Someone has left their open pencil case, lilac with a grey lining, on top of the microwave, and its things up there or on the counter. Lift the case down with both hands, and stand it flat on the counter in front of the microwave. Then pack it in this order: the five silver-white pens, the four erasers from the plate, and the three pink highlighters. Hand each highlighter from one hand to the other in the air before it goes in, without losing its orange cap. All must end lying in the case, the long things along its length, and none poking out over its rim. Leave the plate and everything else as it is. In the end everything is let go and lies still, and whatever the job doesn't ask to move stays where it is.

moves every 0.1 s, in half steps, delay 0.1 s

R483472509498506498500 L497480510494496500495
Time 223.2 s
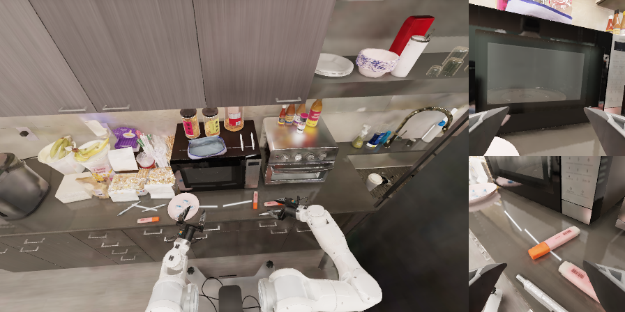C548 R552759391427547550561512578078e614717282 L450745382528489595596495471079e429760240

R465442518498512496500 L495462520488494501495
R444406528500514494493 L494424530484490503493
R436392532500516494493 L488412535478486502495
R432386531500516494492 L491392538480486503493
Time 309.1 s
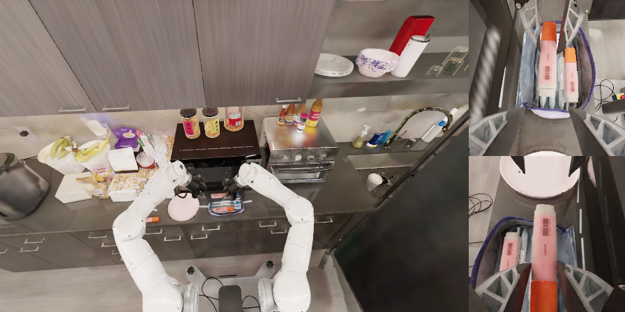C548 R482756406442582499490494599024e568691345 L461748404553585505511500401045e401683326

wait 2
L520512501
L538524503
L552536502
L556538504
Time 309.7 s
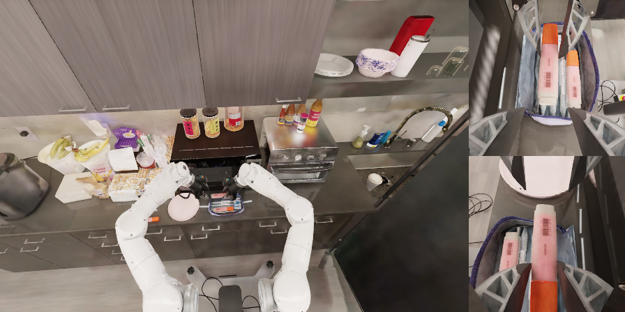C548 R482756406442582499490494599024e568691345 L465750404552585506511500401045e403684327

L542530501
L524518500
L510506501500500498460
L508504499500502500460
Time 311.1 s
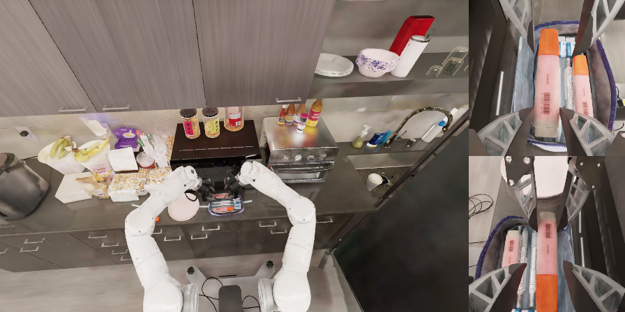C548 R485752406442582498490495599037e570689344 L473762407554584505509500400025e408689332

R545476483495502492510 L494564506
R537488483495502492510 L496542504
R521498489496500494505 L500524504
R508498497 L500520502
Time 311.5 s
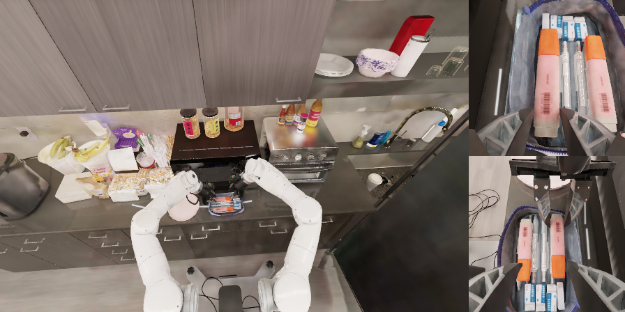C548 R493747403446584496491500600046e574685342 L473773408554584505509500400025e410695334

L500512502500500502514
L498508500500500502509
L498470500500500502507
L496438498
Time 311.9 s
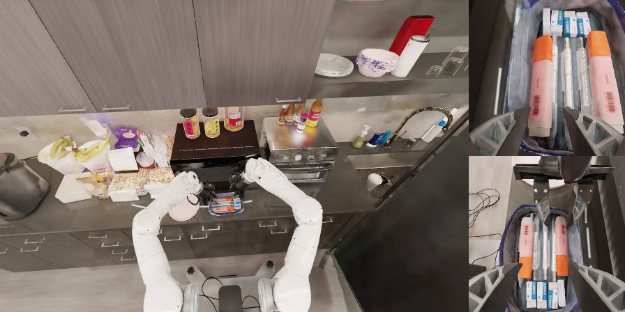C548 R493747402447585495491500600046e574685342 L473774408553585505509500400033e410695333

L455426489502498502500e458474473
L414442474502496502500e433480453
L382472466502496504500
L380494460502498504500
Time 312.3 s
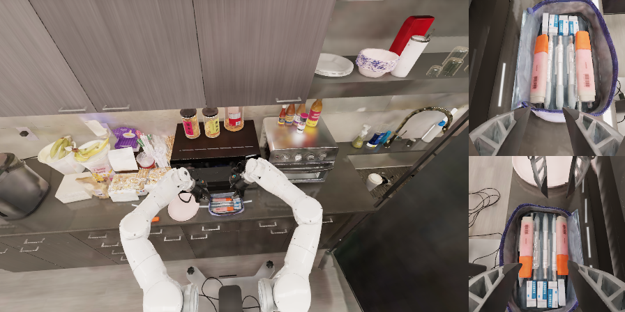C548 R493747402447585495491500600046e574685342 L463763406552585507511501401033e403691329

L373510457500496504504
L370506459502496504500
L372504461502496506505
L372506461502496506500e456516441
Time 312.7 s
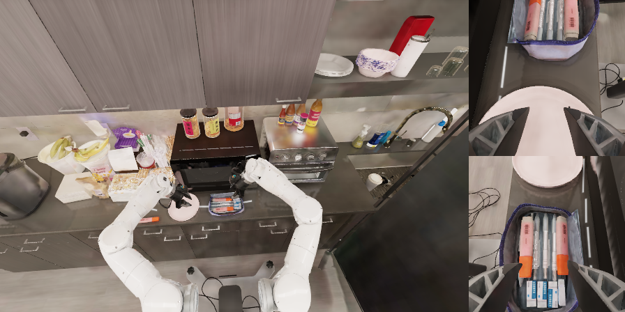C548 R493747402447585495491500600046e574685342 L437762398549587509513503401036e390690316

L372506461e462518445
L370504461502496502500
L370504463502494504500
L368506463502494506500
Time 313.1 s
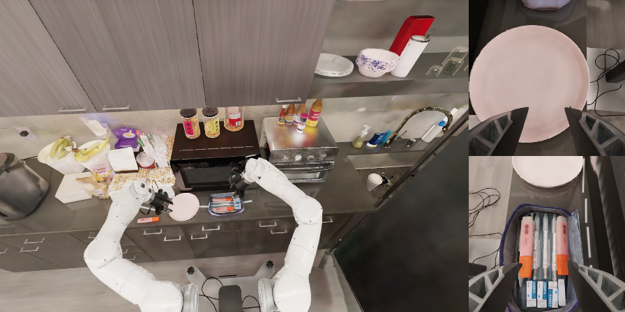C548 R493747402447585495491500600046e574685342 L408763389546588511514505401038e382692304

L368506463502494506505
L366504463502494504505
L368506463502494504505
L370508463502492504500
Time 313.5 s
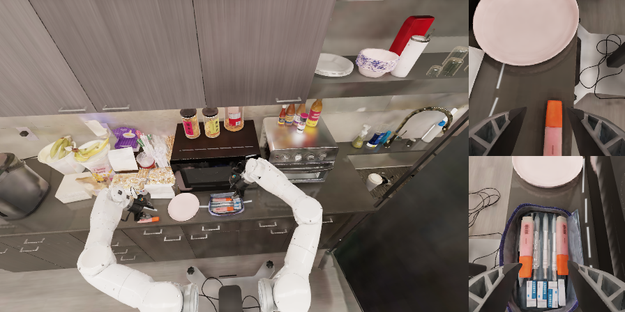C548 R493747402447585495491500600046e574685342 L381764382543589514516508402042e379693299

L390506466500492504500
L410504474500494504500
L455502489
L484502497
